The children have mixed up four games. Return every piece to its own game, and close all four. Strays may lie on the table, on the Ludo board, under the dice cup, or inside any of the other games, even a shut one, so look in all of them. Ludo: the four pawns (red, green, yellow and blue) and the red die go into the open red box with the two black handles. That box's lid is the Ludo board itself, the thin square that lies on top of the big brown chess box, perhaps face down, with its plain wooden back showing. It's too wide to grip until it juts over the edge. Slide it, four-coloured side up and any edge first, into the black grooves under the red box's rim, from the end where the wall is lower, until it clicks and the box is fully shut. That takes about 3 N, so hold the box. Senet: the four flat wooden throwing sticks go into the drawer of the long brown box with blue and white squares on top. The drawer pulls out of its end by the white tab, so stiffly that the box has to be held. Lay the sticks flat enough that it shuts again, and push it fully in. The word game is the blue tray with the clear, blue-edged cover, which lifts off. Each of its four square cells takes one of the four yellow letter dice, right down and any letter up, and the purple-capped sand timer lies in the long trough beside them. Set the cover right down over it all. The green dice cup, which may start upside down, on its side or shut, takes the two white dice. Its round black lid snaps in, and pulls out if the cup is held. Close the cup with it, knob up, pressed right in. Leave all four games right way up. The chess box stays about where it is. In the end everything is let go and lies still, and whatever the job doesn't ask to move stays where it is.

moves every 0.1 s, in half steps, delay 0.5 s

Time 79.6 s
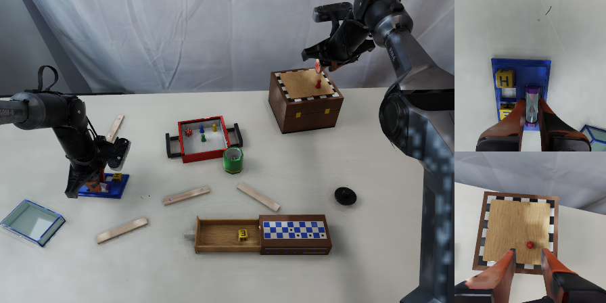C547 R557607414489589545598501522027 L419645355494600500493500400013

hold
hold
hold
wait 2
L500466500
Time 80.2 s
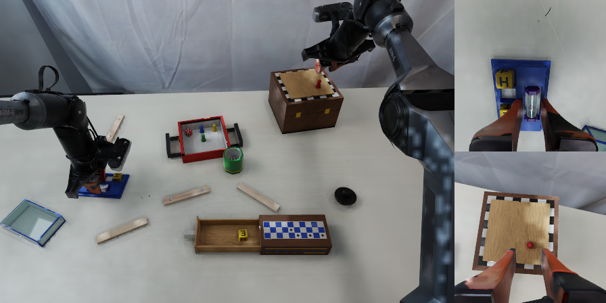C547 R557607414489588545598501522027 L419645355494600500493500400019

L499432499
L520416492500488500500
L543412484500476500500
L567442475500464500500
L579468470500456500500
L554484479503468500500
